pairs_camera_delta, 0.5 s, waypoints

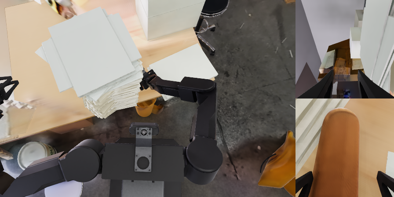R -33 -131 1285, -47 -25 85, 73 -65 21, 90. L -486 -61 709, 85 -51 16, 0 30 95, 34. Camera 1223, 0 -30 -95

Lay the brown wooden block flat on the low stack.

R: position x=-17 y=-5 z=+15 rotation rx=+1.1 ry=-0.1 rz=-0.3 grip=+1 | L: rotation rx=-0.1 ry=+0.0 rz=+0.0 grip=+1
